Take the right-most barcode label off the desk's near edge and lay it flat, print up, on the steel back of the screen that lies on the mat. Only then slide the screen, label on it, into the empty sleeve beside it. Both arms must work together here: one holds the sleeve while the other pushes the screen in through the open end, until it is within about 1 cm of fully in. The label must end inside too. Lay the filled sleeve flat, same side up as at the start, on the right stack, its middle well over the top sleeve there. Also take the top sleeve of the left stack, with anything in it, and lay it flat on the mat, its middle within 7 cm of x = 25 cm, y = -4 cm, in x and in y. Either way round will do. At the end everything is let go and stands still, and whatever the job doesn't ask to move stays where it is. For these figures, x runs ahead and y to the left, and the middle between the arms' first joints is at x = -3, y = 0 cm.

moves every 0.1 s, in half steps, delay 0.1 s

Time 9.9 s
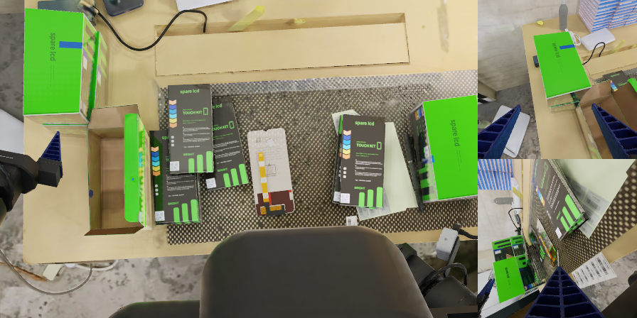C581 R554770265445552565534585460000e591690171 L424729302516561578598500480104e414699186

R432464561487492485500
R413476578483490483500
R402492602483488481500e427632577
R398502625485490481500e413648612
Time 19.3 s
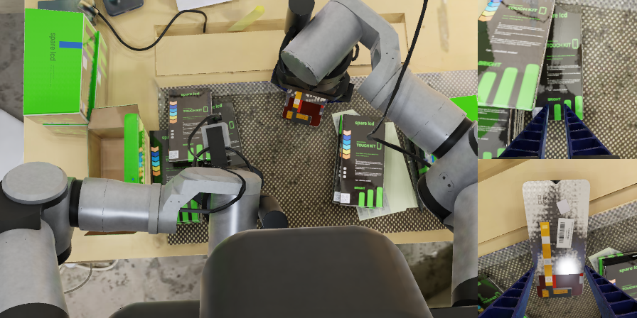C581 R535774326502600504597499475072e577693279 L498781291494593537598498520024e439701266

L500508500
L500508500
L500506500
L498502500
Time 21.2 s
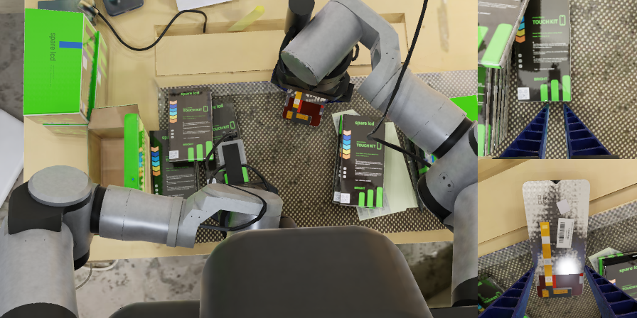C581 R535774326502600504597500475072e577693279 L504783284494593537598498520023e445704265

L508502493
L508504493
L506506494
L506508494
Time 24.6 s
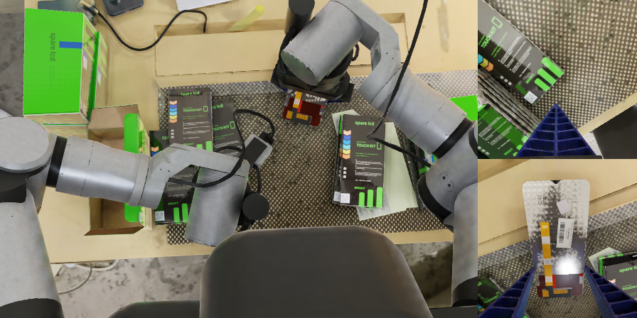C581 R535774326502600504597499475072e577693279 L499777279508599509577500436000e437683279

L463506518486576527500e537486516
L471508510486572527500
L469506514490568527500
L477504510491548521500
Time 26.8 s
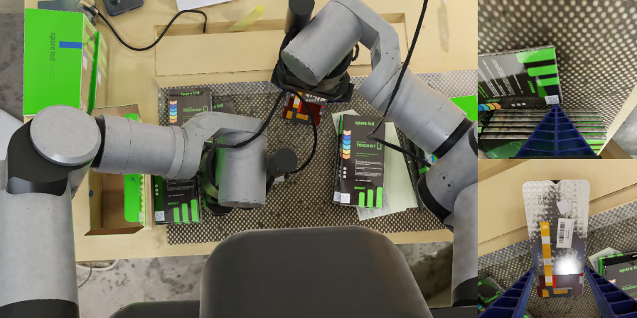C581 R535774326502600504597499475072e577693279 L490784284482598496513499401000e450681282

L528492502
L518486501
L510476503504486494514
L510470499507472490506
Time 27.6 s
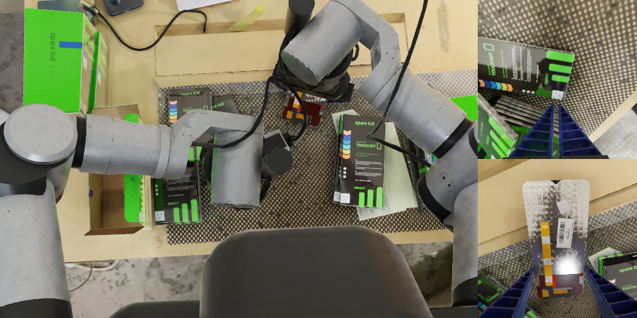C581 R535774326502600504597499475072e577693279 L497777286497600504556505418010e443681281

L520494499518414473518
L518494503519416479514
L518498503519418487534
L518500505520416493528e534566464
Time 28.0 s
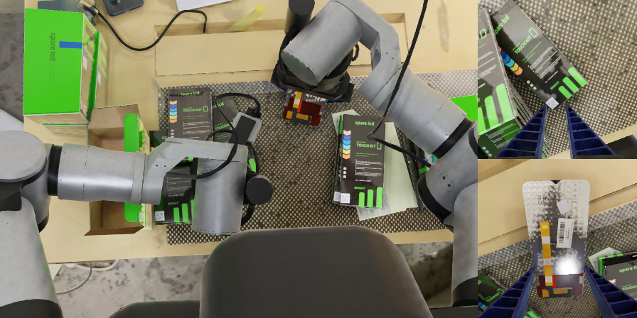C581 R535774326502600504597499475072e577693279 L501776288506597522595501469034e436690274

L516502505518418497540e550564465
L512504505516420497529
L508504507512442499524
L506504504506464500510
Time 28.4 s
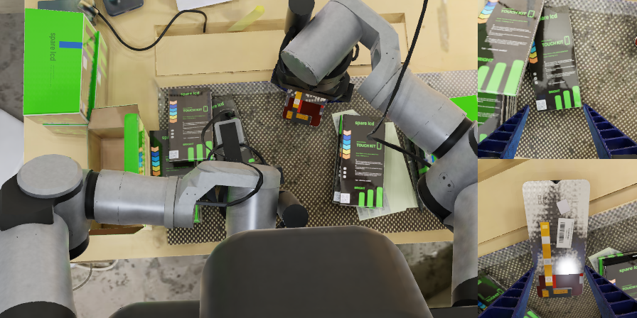C581 R535774326502600504597499475072e577693279 L504776290492594534597499525082e445700268

L500502504504482500505
Le504496506
Le500492506
hold
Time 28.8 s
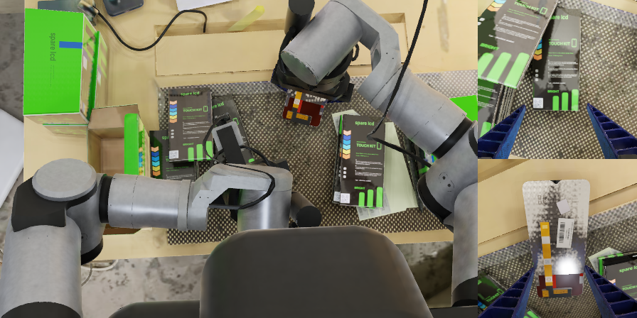C581 R535774326502600504597499475072e577693279 L504777290488593535593498536089e448702268

hold
hold
R502500500 L498508500
R504500500 L498516498500502500500
R504500500 L496526496500506500500
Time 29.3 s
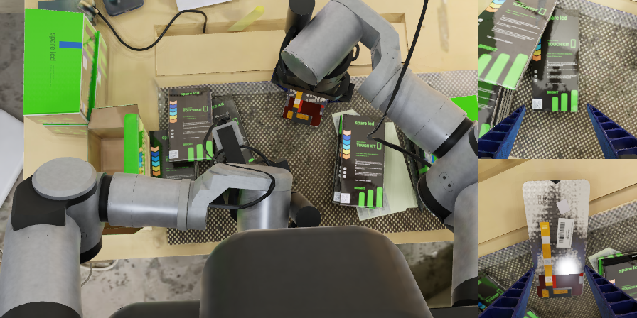C581 R535774326502600504597499475072e577693279 L504777291488593536593498536089e448702268

R504500498 L496534496500506500500e496496504
L494528498e501492508
L496516502500502502500
L498506502500502502470
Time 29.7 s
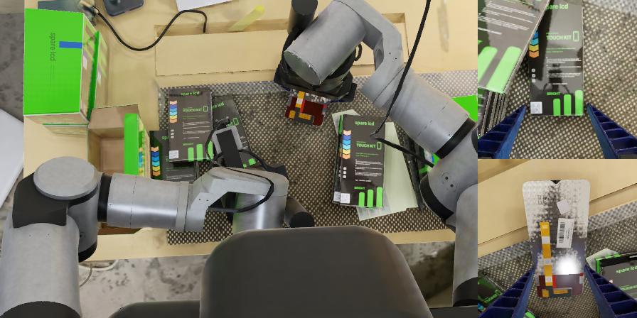C581 R536774326502600504597499475072e578693279 L504783290489593536594498533089e448701268

L500502500500502500470
L504498498500502500481
L502498498500500500482
L507494490500510500483
L511492483498518500483e499484514
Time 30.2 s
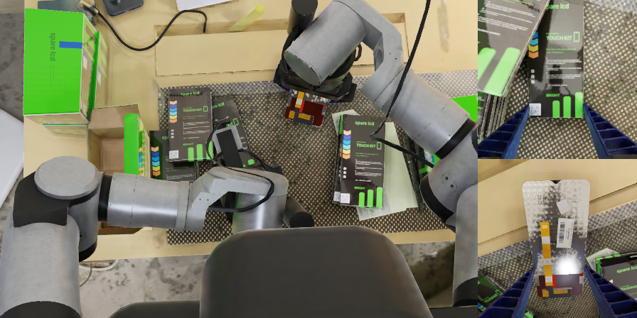C581 R536774326502600504597499475072e578693279 L504783290490593536595498532078e448701268

L514494475498534500490e493482516
L516494471500544500490
R492500501 L516498465500550500490
R482502503 L518498465500554500490
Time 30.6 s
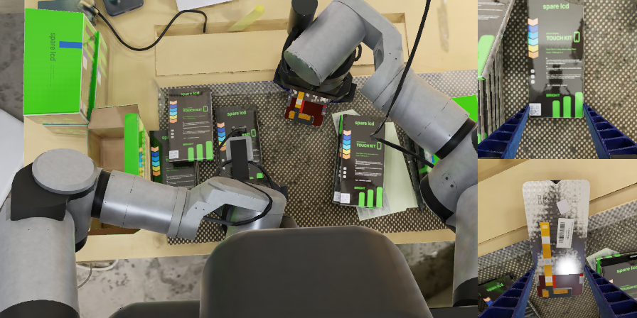C581 R536774326502600504597500475072e577693279 L507782284499593536600499507078e446698271

R462512504 L514502465500544500490
R448520505 L512504465500536498490
R448532501 L508506473500522500490
R460542501 L505504480500508500490
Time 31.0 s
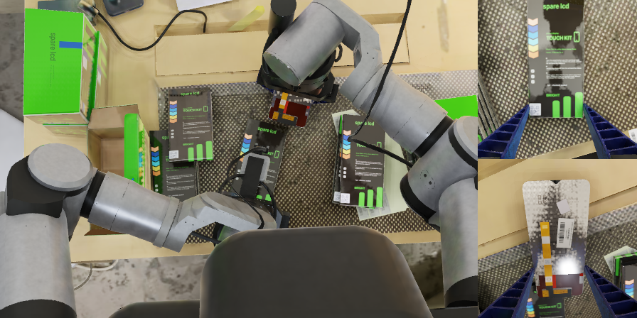C581 R527777326501600504597500475072e571693280 L509783277510593535597498478078e444697272

R478536493 L503502488e499512490
R489524489 L500502494e495510490
R497514492
R499508492
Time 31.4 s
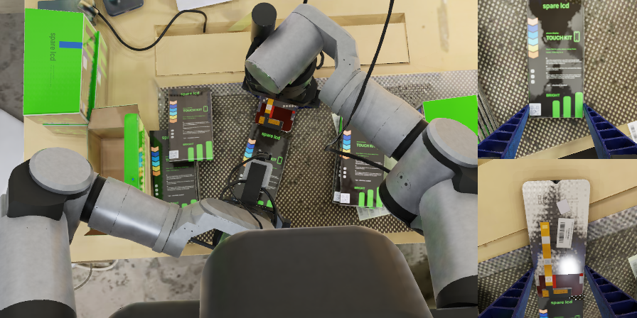C581 R522783325501600504597500475072e565694279 L510783276511593535597498476078e444698271

hold
Re506494506
Re504492506
R502500504
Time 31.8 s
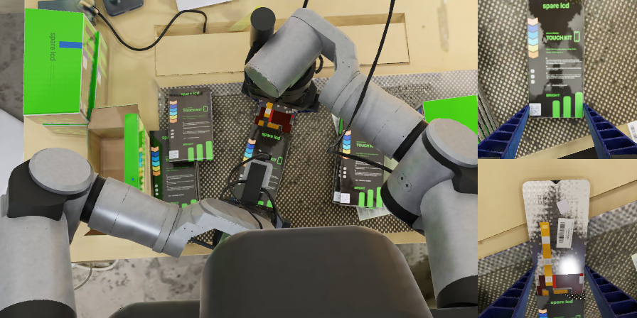C581 R522783324501600504597500475072e565694279 L510783275511593535597498476078e444698271

hold
hold
hold
hold
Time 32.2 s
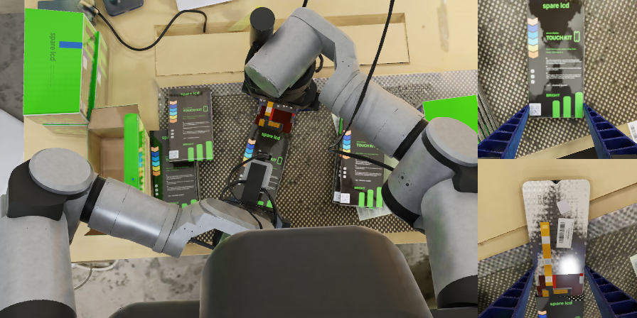C581 R522783324502600504597500475072e565694279 L510783275511593535597498476078e444698271

hold
hold
R500498498
R500498494
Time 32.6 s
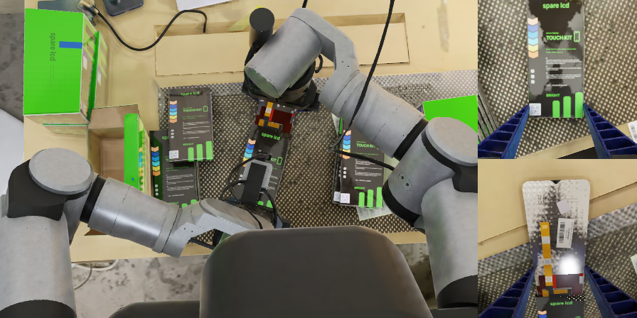C581 R522783324502600504597500475072e565694279 L510783275511593535597498476078e444698271

R499500492
R499502490
R501500492
R502500494
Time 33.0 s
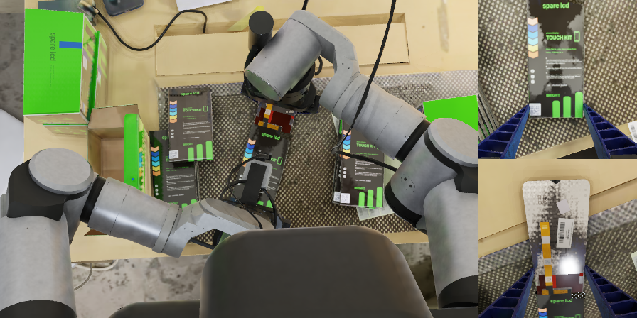C581 R522783323501600504597500475072e566694279 L510783275511593535597498476078e444698271

R502502494
R499502492
R500502494
R500500494
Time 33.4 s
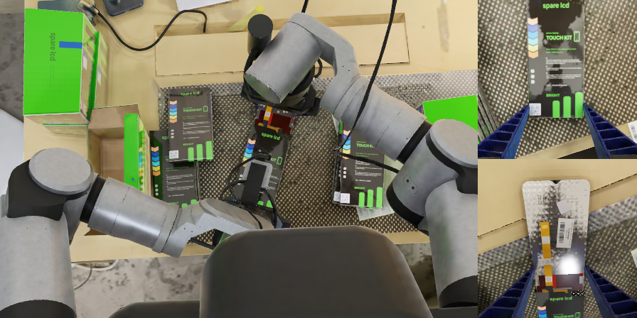C581 R522783322501600504597500475072e567695279 L510783275511593535597498476078e444698271

R499500492
R500502494
R500502494e508494503
R499502492e508494505
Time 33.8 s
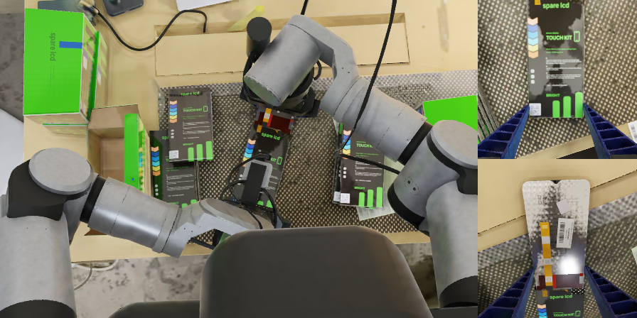C581 R521783321501600504597500475072e567695279 L510783275511593535597498476078e444698271

R500500494
R497500492
R498500494
R499502492
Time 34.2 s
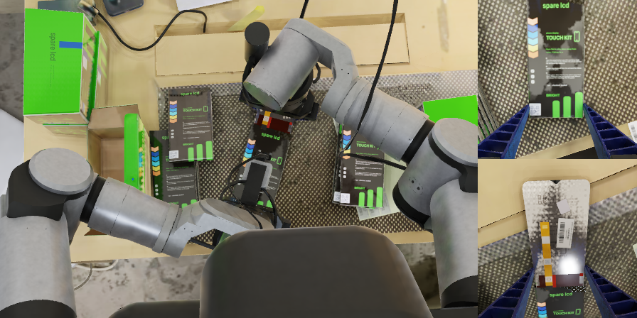C581 R521783320501600504597500475072e568694279 L510783275511593535597498476078e444698271

R499502492
R499502492
R499502492
R499502492
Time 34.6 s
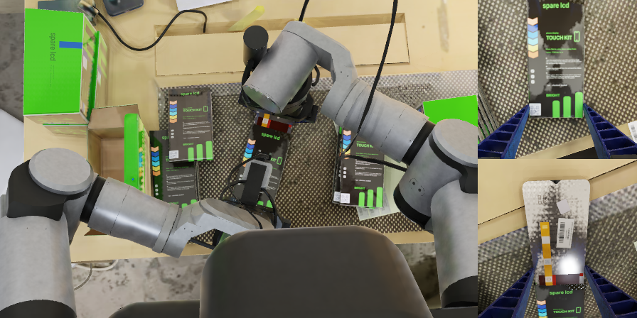C581 R521783319501600504597500475072e568695279 L510783275511593535597498476078e444698271

R499502492
R499500492
R499500492
R499500492
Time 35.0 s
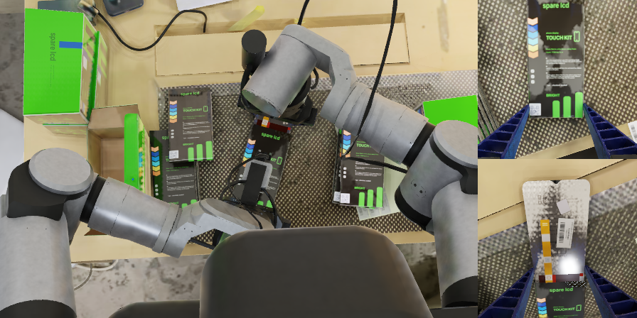C581 R520783318501600504597500475072e569695278 L510783275511593535597498476078e444698271

R501502492
R502502494
hold
hold
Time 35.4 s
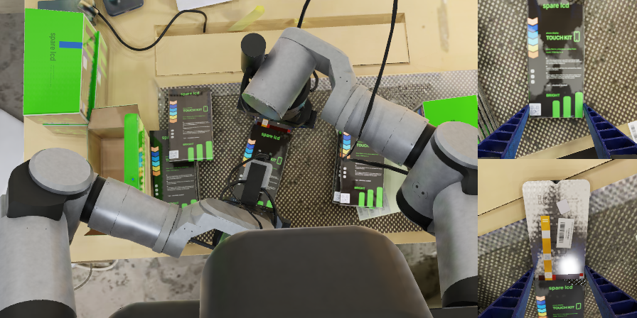C581 R520783317501600504597500475072e569695278 L510783275511593535597498476078e444698271

hold
R502500500500502500514
R502496504500502500512
R505490518502500500509
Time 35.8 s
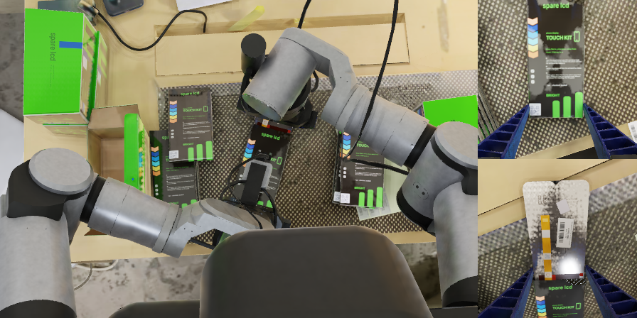C581 R520783317502600504597500475078e569695278 L510783275511593535597498476078e444698271

R510482531
R520484557510502497474
R527488574516502497474
R531494584520502495460
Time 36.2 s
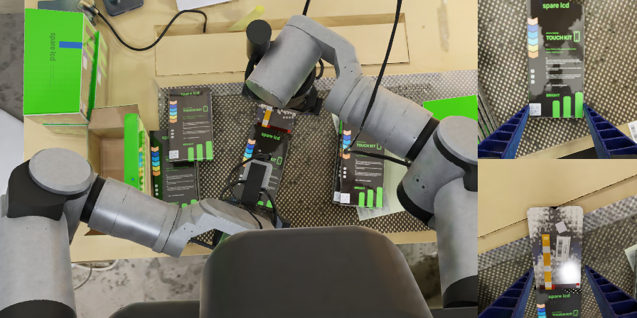C581 R523781325503600509597500475066e569693280 L510783275511593535597498476078e444698271

R536496588520502495472
R531502576518502495462
R526508566516502495475
R514514537510500497487
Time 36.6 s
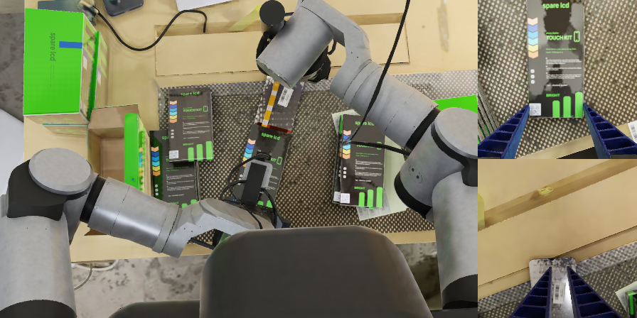C581 R530781341506597522596500474017e567691282 L510783275511593535597498476078e444698271

R509516517
R500514494
R495508478498502500500
R485504457490500503500
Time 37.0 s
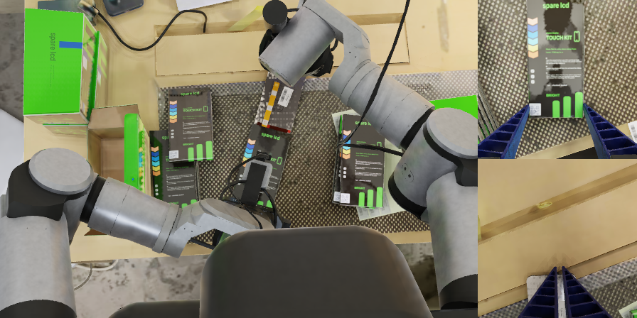C581 R531783344507597525596500473010e566691281 L510783275511593535597498476078e444698271

R482502445482500505500
R480502433474500508500
R479502429472500508500
R477502425472500508500
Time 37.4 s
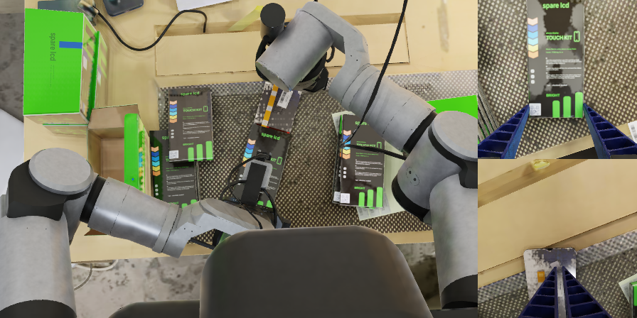C581 R528783332504599512596499473010e567692281 L510783275511593535597498476078e444698271

R475502423475500510500
R477502429478500507500
R482502435480500505500
R485502449488500505500
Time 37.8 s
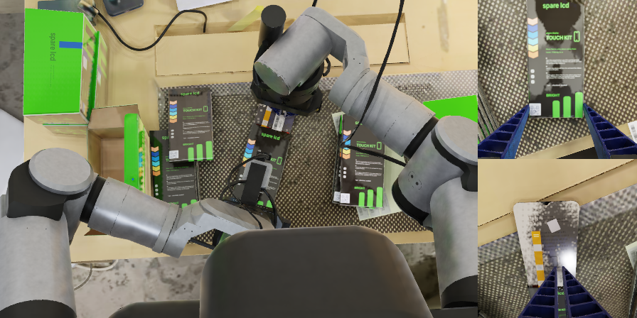C581 R524783318499600495596500474010e568694280 L510783275511593535597498476078e444698271

R485502461492500503500
R492504474
R495504484
R497504490
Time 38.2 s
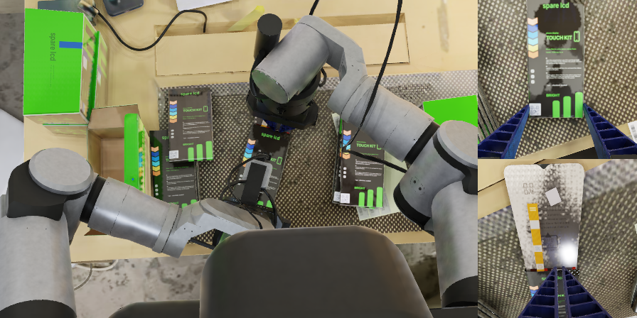C581 R521783312497600491596500474010e569695278 L510783275511593535597498476078e444698271

R499504492
R502504494
R502504494
R502504496
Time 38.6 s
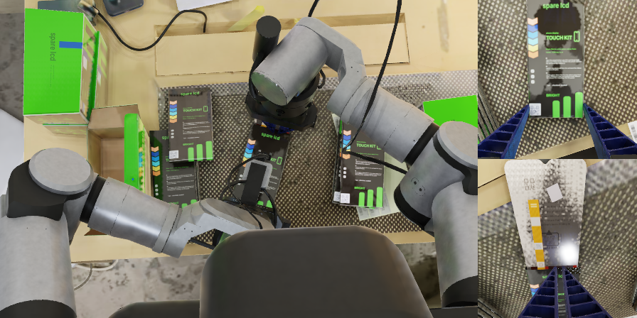C581 R521783312497600491596500474010e569695278 L510783275511593535597498476078e444698271

R502504496
R502504496
R502502496
R502504496 L500500494
R502504496 L497500490
R502504496 L495500482
R502504496 L494502474
R504504498 L494502474
R504504500 L494504476
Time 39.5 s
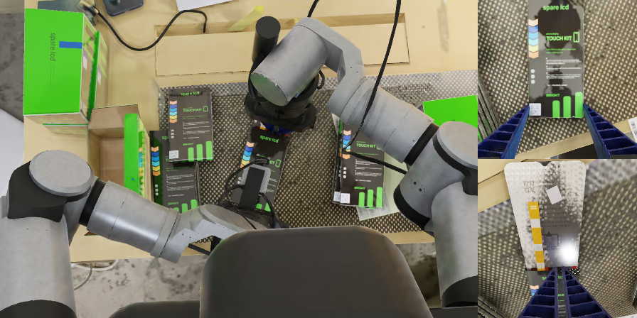C581 R521783311497599490597501474010e569695278 L509783274511593536597498476078e444699270

R504504500 L497504482
R504504500 L499504486
R504504500 L499502490
R504504500 L499502490
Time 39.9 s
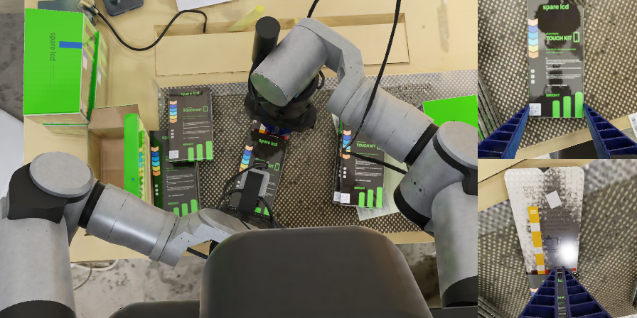C581 R521783311497599490597500474010e569695278 L509783272511593536597498476078e444699269

R504504500 L499502490
R504502500 L499502490
R504502500 L499502490
R504504500 L499502492
R504504500 L499502492
R504504500 L500502494
R504502500 L500502494
R504502500 L500502494
R504498504 L500502494
R504492506 L500502496
R505484518504502498512
R504480530508500499512
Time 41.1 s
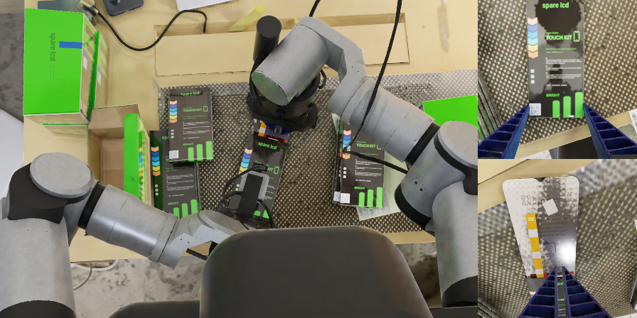C581 R522783312498600490596500473012e569695279 L509783271511593535597498476078e443699269

R501484546512500499532
R504492556514500497526
R504496558514500497539
R504498556514500497527
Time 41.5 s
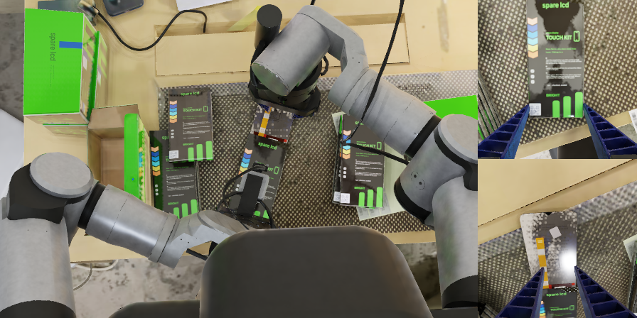C581 R523781321500600499596500473049e568693280 L509783271511593535597498476078e443699269

R503504548512500497532
R503510540510500497520
R502516524506500498511
R499518512
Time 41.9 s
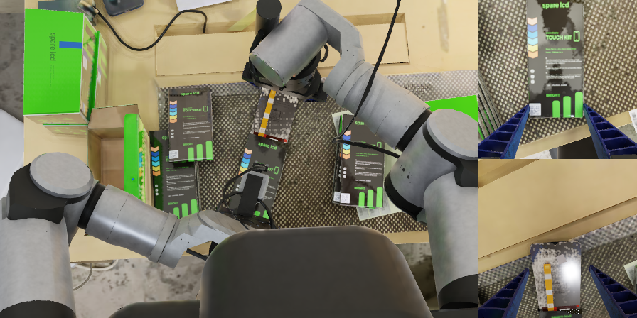C581 R524782330502600507596500473087e565691281 L509783271511593535597498476078e443699269

R498512502
R500504502
R498500502500500500467
R498500502500500500467
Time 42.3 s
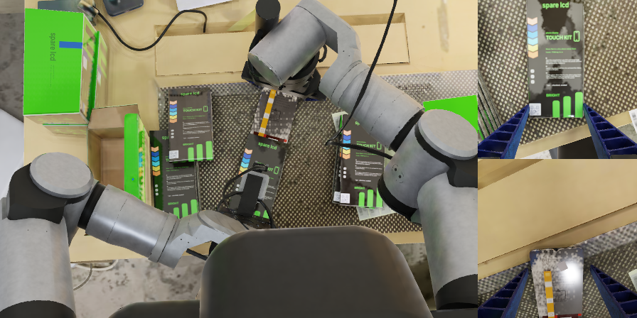C581 R524784331502600507596500473082e563691281 L509783271511593535597498476078e443699269

R496500498500500500479
R498500498500500500484
R498500498500500500484
R498500500500500500484
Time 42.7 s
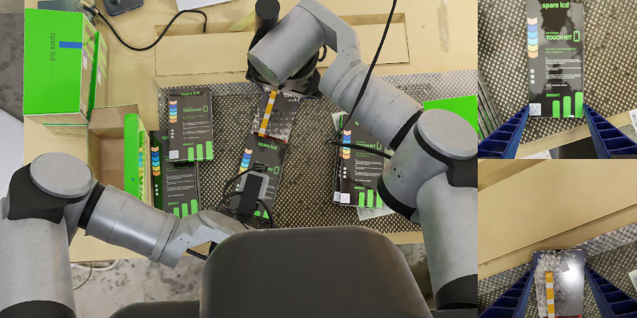C581 R524784331502600507596500473071e563691281 L509783271511593535597498476078e443699269

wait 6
R500500498
R500500498
R497498488
R495498480
R490498473
R490498467
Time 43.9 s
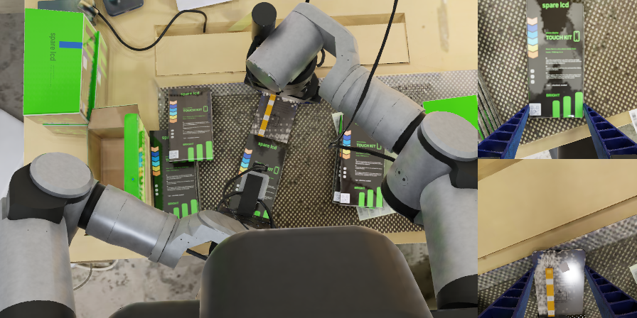C581 R523784328503600507596500473071e564692280 L509783271511593535597498476078e443699269

R488500463
R487500461
R487498461
R487498461
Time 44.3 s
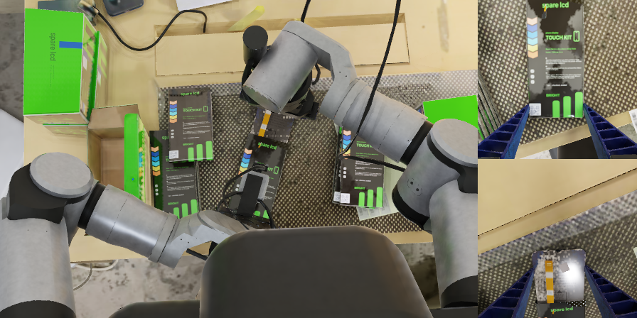C581 R521784321503600507596499473072e568695279 L509783271511593535597498476078e443699269

R490500465
R492500470
R495498480500498500514
R497498488500498500512
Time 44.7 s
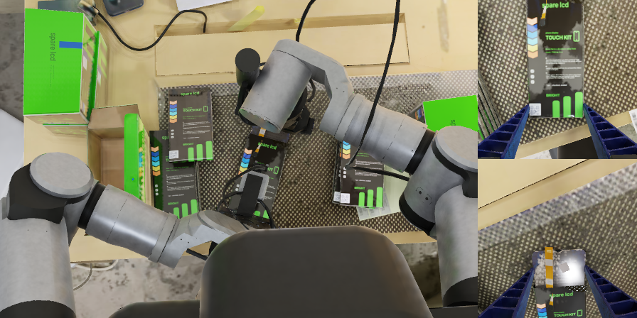C581 R519784314502600507596500473072e570697277 L509783271511593535597498476078e443699269

R502490504500500500509
R507484514
R512482523500500502479
R516486527498500502479
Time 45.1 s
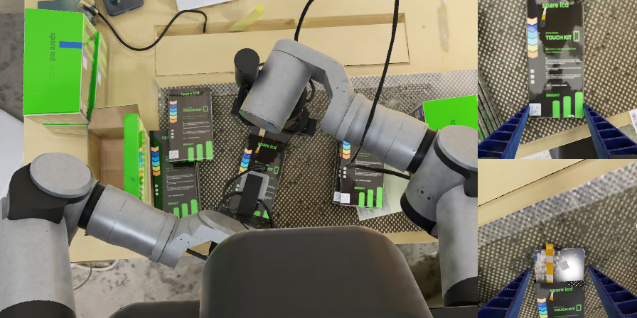C581 R519782314502600507597500474078e571696277 L509783271511593535597498476078e443699269

R518492531496502500462
R516494529496502500473
R514500525496502500460
R514502523498502502473
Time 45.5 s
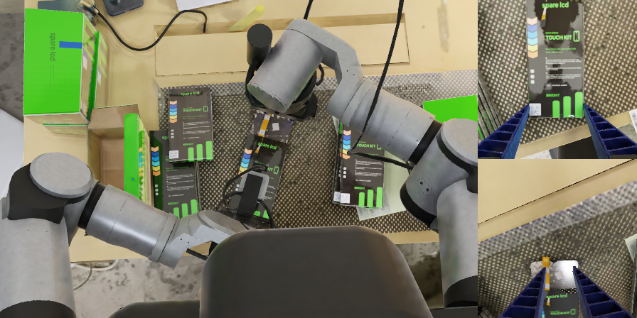C581 R522781319501600504597500474033e570694279 L509783271511593535597498476078e443699269

R509508517498502502482
R509514513498502500495
R502512504
R500508496
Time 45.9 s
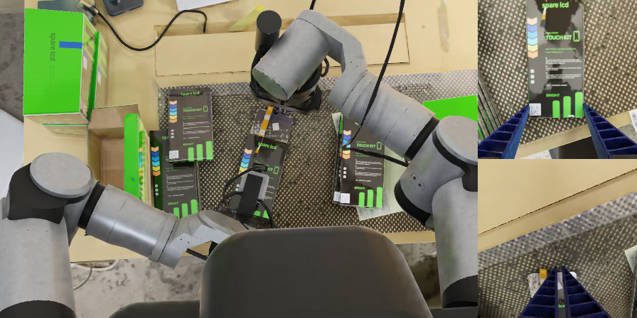C581 R524783322501600502596500474009e569694279 L509783271511593535597498476078e443699269

R495504486
R492502476
R492500466494498502500
R491500456490498503500
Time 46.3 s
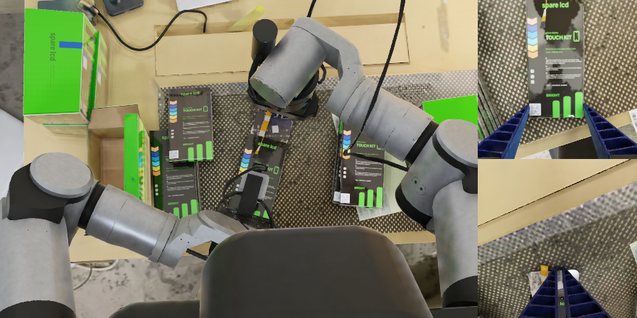C581 R523784318500600501596500473009e569695279 L509783271511593535597498476078e443699269

R489500457490500503500
R489498457492500503500
R492498464494500502500
R494500474
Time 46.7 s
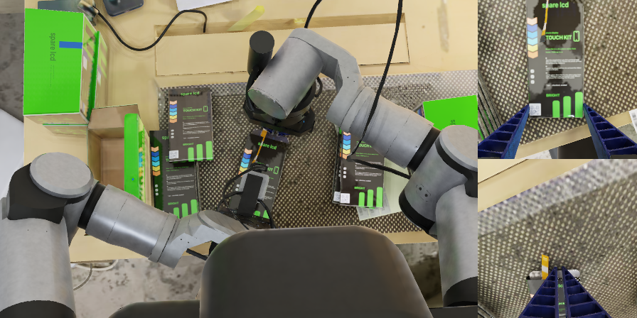C581 R520784310498600495596500474009e571697277 L509783271511593535597498476078e443699269

R497500484
R499500490
R502500496
hold
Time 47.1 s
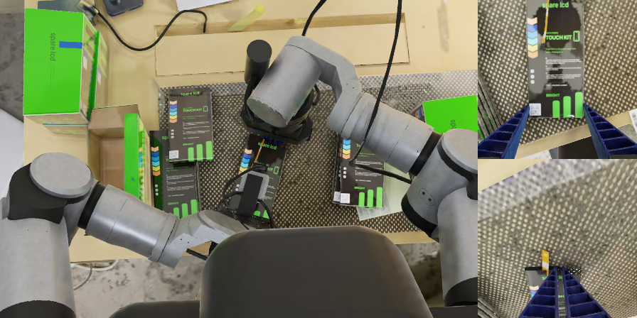C581 R519784307498600494596501474009e572698276 L509783271511593535597498476078e443699269

hold
hold
hold
hold
hold
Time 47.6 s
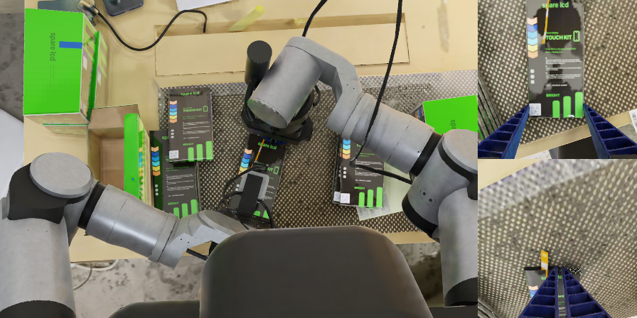C581 R519784307498600494596500474009e572698276 L509783271511593535597498476078e443699269

hold
R500494502
R500486506
R496480500494500502524
R492476497488500505524
R487482483480500505540
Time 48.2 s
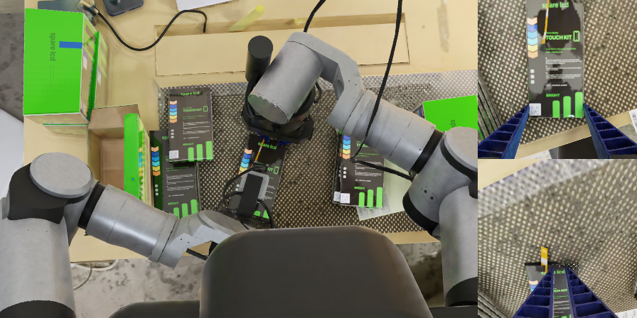C581 R520782306497600491597500474024e572697277 L509783271511593535597498476078e443699269

R482488471476502508528
R480496467476502508540
R482500469476502508528
R484510477482500505524
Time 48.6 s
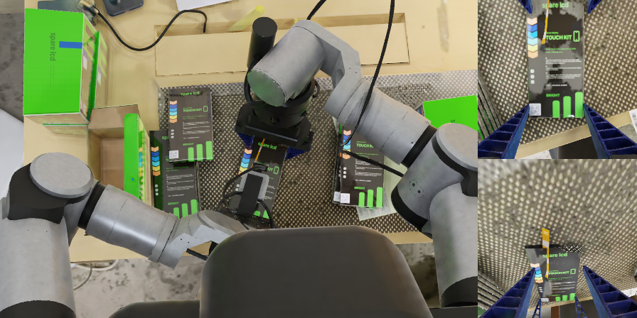C581 R516780300493597475597500474074e568696278 L509783271511593535597498476078e443699269

R491518487488502503511
R494518494494502502505 L502500502500500500525
R496514500 L502500502500500500525
R496506502500500500469e496492506 L500498502500500500518e496506494
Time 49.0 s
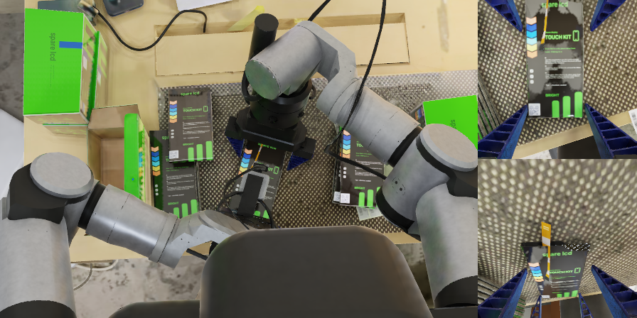C581 R515783297491594468596500473091e563696278 L509783271511593534597498476091e443699269

R496500502500500500469e499490508 Le496506494
R502500504500500500480 L498498504
R502500502500500500482 L500498502
R500500502500500500482
